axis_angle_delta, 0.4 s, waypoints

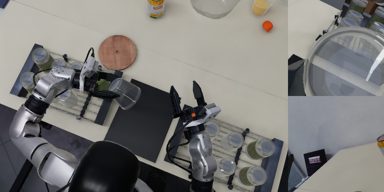R 334 -72 234, 76 60 25, 63 -59 -51, 82. L 276 113 187, 23 -97 -8, -89 -24 38, 57. Camera 41 -69 1020, 27 11 -95, 38 -93 0

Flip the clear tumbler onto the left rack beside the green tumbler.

right position: 1.6 -2.1 -0.6; rotation: -0.86 0.15 -0.48 19.5; gripper: 8.3
left position: -2.9 5.3 -2.2; rotation: 0.98 -0.20 -0.09 20.3; gripper: 1.7
